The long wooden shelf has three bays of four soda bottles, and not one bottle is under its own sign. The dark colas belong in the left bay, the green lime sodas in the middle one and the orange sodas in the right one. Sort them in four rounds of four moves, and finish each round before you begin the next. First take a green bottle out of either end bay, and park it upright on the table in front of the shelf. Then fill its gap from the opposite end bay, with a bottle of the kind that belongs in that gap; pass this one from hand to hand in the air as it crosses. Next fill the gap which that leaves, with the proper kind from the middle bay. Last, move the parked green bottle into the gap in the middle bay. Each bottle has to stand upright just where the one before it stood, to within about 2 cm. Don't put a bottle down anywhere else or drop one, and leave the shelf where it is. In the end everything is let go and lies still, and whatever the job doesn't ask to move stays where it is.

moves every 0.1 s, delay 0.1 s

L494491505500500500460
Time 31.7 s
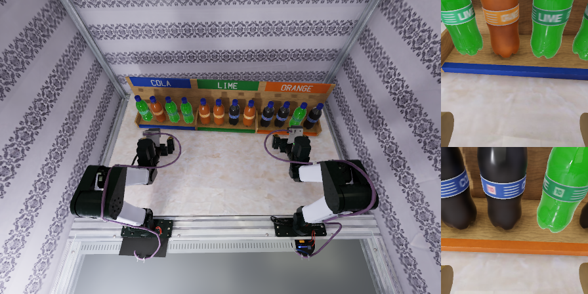C559 R569690380505537593600496496096 L419690379496539592600503503097

L488482511500500500460
L481471518500499499471
L479457524502500499491
L480453525502501499495
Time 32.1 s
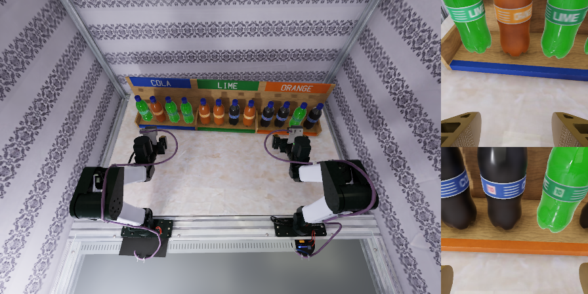C559 R569690380505537593600496496096 L413686382493541591600502506049

L481457522
L482463520497502500500
L482464518497502500500
L482462518497502500500
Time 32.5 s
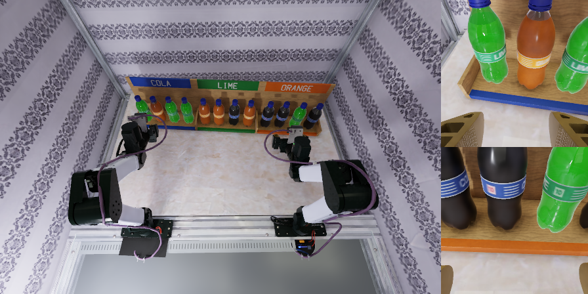C559 R569690380505537593600496496096 L406675390492541591600500508049

L481462518497502499500
L481464520497502500500
L482467521497502500500
L485481524496502500500
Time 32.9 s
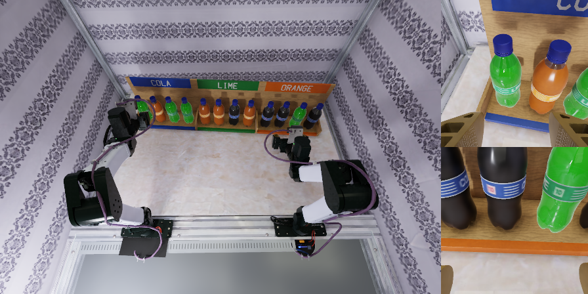C559 R569690380505537593600496496096 L399661397492541591600499510049

L488492523496502500500
L491498522496503500500
L493497516498503500500
L495495515
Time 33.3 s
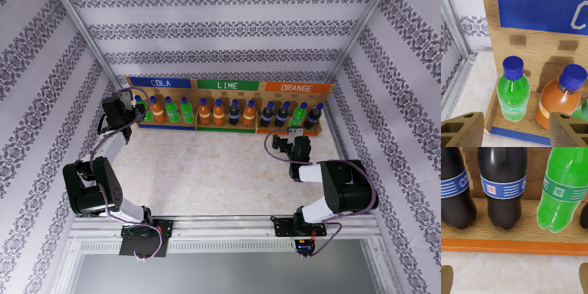C559 R569690380505537593600496496096 L396661403493545589600498509049

L496494514
L497494515
L497495514
L497493514
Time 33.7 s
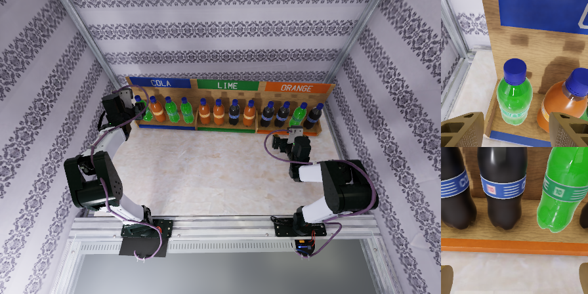C559 R569690380505537593600496496096 L396663405493546588600497509049

L497491515502501502500
L497490516503501502500
L498490513503502502500
L499491510503501502500
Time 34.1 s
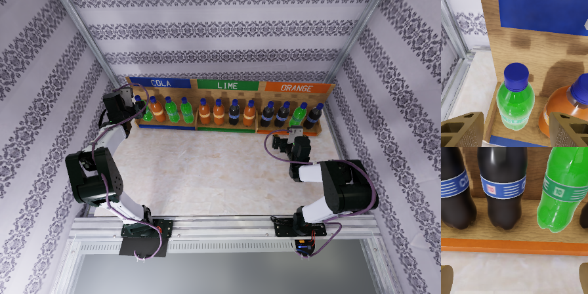C559 R569690380505537593600496496096 L395664408493547588600497509049

L499490508503501502500
L499489508503501502500
L499489508503501502500
L499488508503502502500
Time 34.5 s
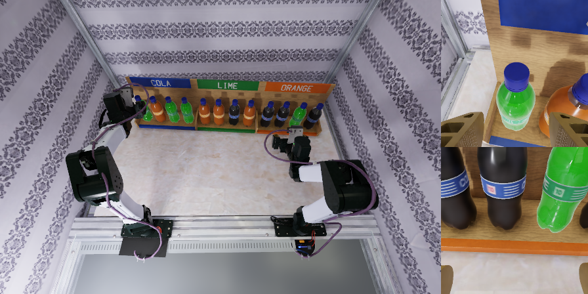C559 R569690380505537593600496496096 L395664408493547588600497509049

L499490506503501502500
L500494503
L500498502
L500498502
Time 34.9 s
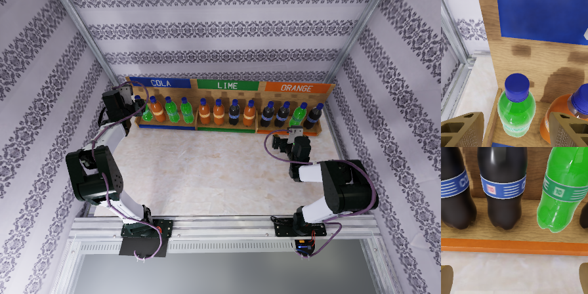C559 R569690380505537593600496496096 L395662410493545589600499508049

L500498501
L500497501
L500497501
L500497501
L501497501
L500497501
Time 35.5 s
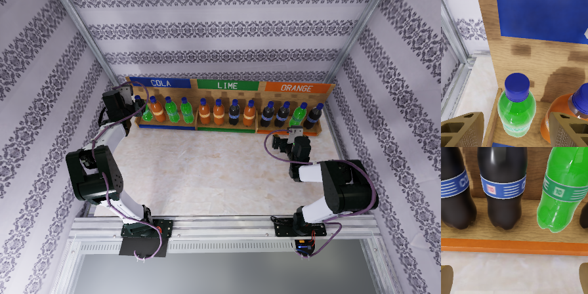C559 R569690380505537593600496496096 L395662410493545589600499508049

L500497501
L500498500
hold
hold
R490494502501501500463 L499505512
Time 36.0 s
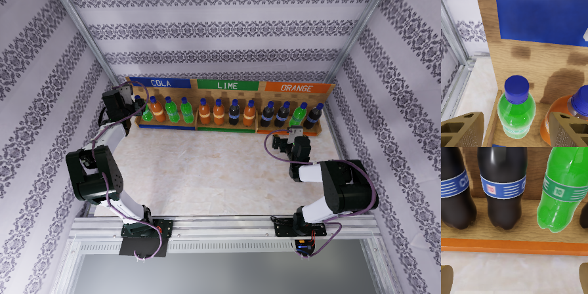C559 R569690380505537593600496496096 L395661410493544589600499508049

R480487503502501500463 L497510523
R472480505504503500481 L497515532
R472472508507506501500 L498519532
R477464512511509502500 L500515523
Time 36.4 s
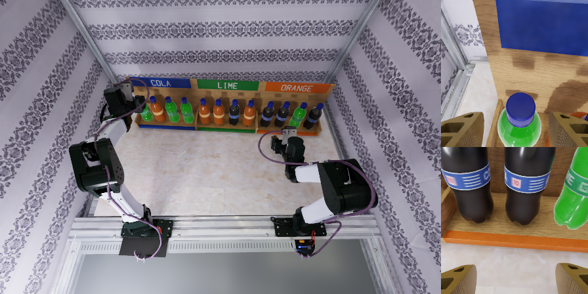C559 R560690379503539592600494499060 L393665419493544589600499508049

R481462512513512502500 L502509516
R485465510514513502500 L504503508
R486467510514513503500 L504501504
R489469512515513503500 L504502502
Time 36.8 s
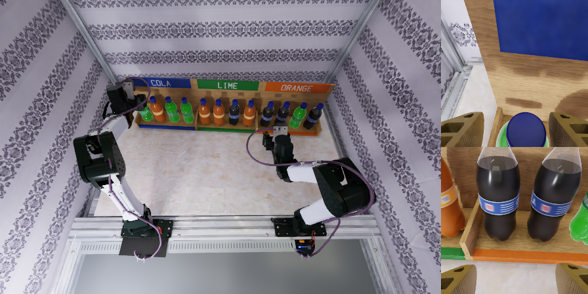C559 R551683381508531595600493494060 L393666422494544590600499508049

R490470514515513504500 L503504501
R492471516515512504500 L503504501
R493471517514511504500 L503504501
R495474519512509504500 L503504501
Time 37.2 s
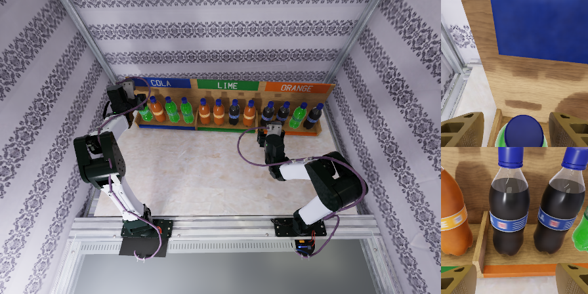C559 R547680384515523596599493486060 L393666422494544590600499507049

R496477519510507504500 L502504501
R498481518508505504500 L499503500499499500460
R499484517507504503500 L498502500499499500460
R500487517506503503500 L497501500500499500471
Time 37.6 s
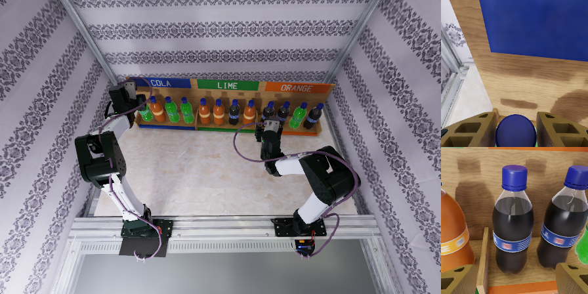C559 R546677389518519597598495483060 L394667423494544590600499507028

R501488517505503503500 L498501500500499500473
R502488516505503503500 L497486504505500501473
R504488515505503503500 L497471507510500502473
R504490512504502502500 L497470508510500502490
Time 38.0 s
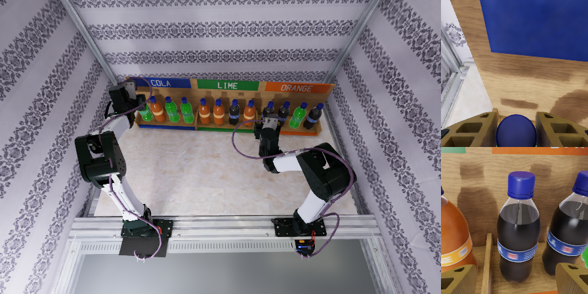C559 R545677392519518597598496482060 L394667423494544590600499507028

R504491512504502502500 L497458503510500502490
R503491513504501502500 L497445499510500502490
R502490512504501502500 L497440486509500502490
R501490510504501502500 L498438473509500502490
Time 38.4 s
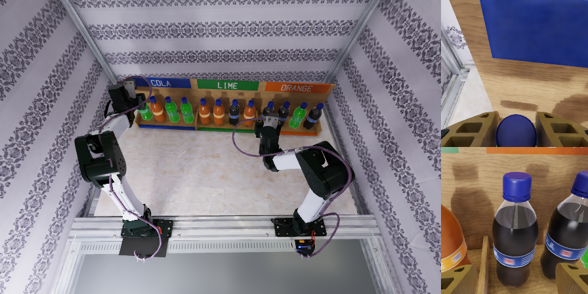C559 R546677394520518596598496480060 L394665423494544590600499507028

R500489508504501502500 L498442460509501502490
R499490507504500502500 L497448451509501502490
R499490507504500502500 L502463449507501501490
R499491507504500502500 L510475451505503501490
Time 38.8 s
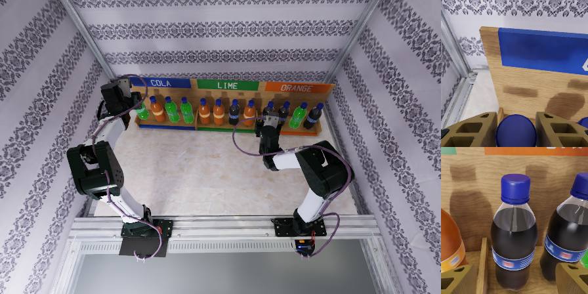C559 R546677394520518596598496480060 L393655412492540591600500509028

R500491506504500502500 L523481456504506501490
R501493504503500502500 L531481460505508501490
R500496502 L538479465506510501490
R499498501 L545478469507511501490
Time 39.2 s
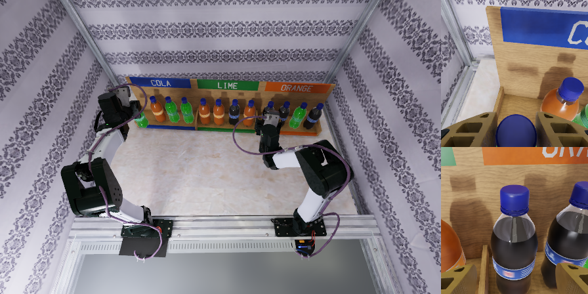C559 R547675395521515597598498479060 L398656401494542591600499507028

R498499501 L548479472506512501490
L546482474506512501490
L544484475506512500490
L543485475505512500490
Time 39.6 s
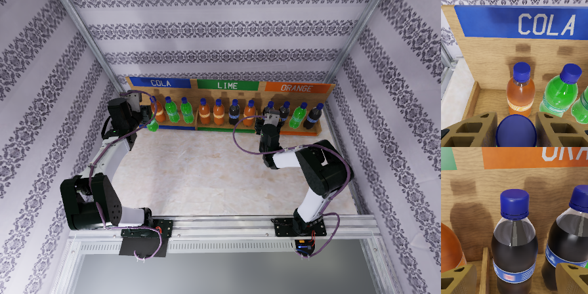C559 R547674396520515597598498480060 L413655394505541591600499495028

L543486476505513500490
L544485476506513500490
L544485475506513500490
L544486475506514500490
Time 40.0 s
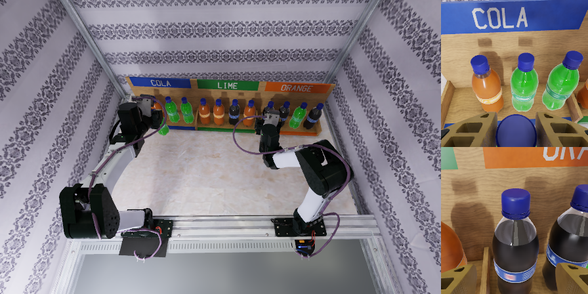C559 R546675396520515597598498480060 L427655389516541590599499483028

L543486475506513500490
L541486475506513499490
L541487475505513499490
L541487476505513499490
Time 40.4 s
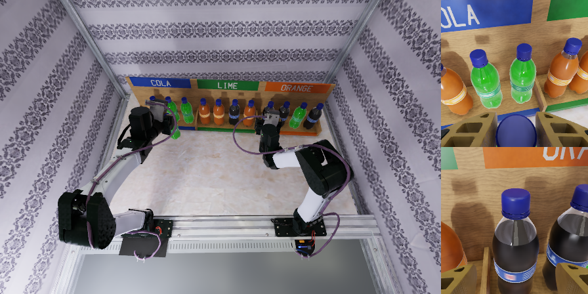C559 R546675396520515597598499480060 L441656384528541587595499469028

L541487476506512499490
L540488475505511499490
L538488475505510498490
L537486477506509497490
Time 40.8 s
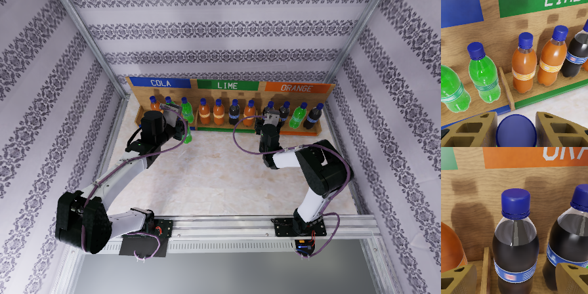C559 R546675396520515597598499480060 L456657378540542582590500456028

L535486477506507497490
L535486478506506496490
L531492482506504496490
L526499485506503495490
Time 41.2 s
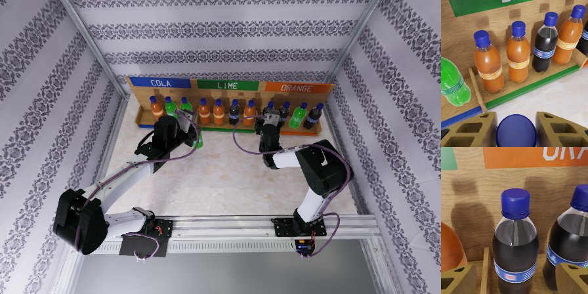C559 R546675396520515597598499480060 L469658371547543577585500448028

L515508492506501495490
L507512499506500495490
L502508503507499495490
L500500502507499495490
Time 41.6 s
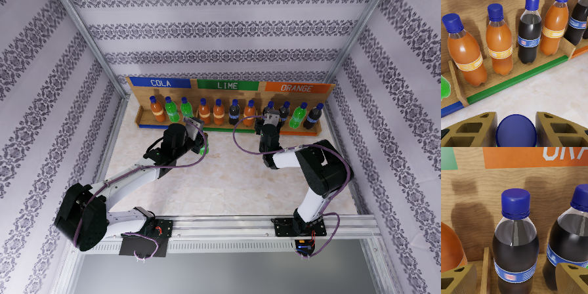C559 R546675396520515597598499480060 L472669368548546575584500446028

L500493500506500495490
L500490499506500496490
L500492499505500497490
L499495498503500497490
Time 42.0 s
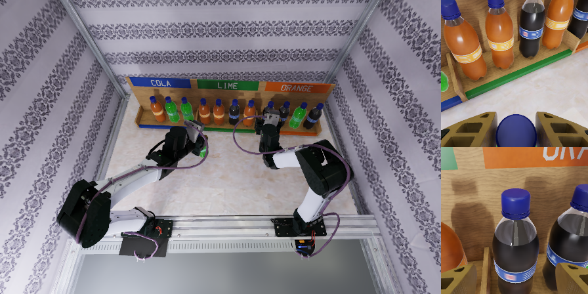C559 R546675396520515597598499480060 L472670368547546575585500447028

L499497497503500498490
L499499496502500498490
L498501496
L499499496
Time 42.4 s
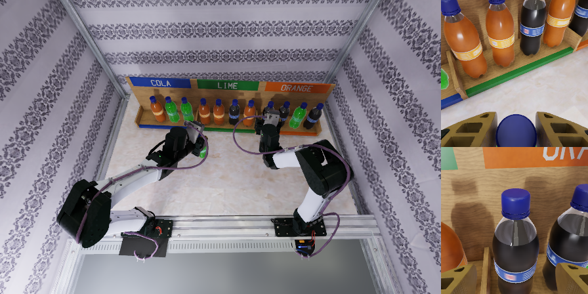C559 R546675396520515597598499480060 L472671368547546575585500447028

L499498497
L499498497
L499498497
L499498496
L499498496
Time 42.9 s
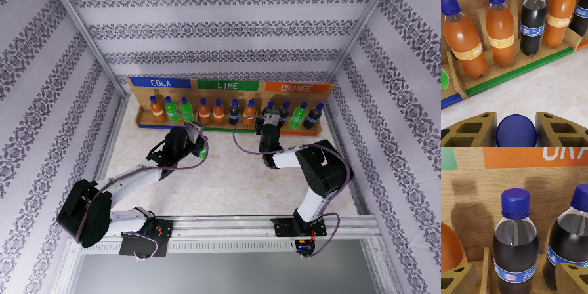C559 R546675396520515597598499480060 L472671368547546575585500447028

L499498497
L499499497
L499499497
L500499497
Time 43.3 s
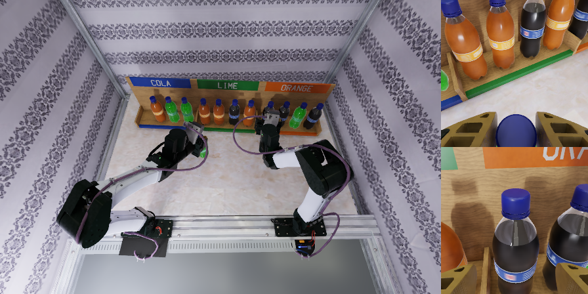C559 R546675396520515597598499480060 L472671368548544576585499447028

L500499497
L500499498
hold
hold
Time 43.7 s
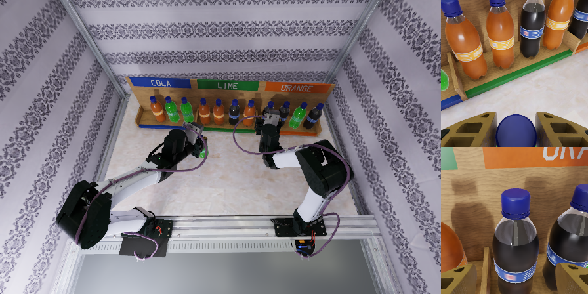C559 R546675396520515597598499480060 L472671368548544576585499447028

hold
R501503512500499500500 L500499499499501501521
R501505524500498500500 L500499499499501501521
R503506532 L500499499499501500518
R506505532 L500502500
R507502523500499499500 L498492497
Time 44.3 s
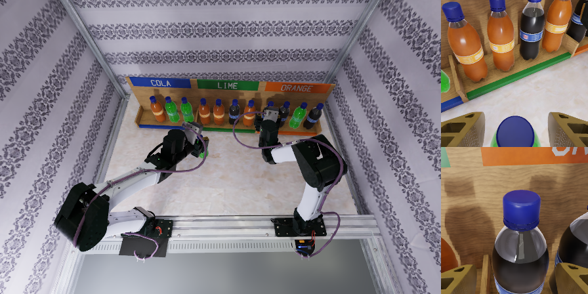C559 R547677404520515597598500480060 L471669367548542577585499447048

R507502515500501499500 L496480495
R505502506 L496466493499503501500
R503503502 L497459493500506500500
R503502501 L502465496498514501529
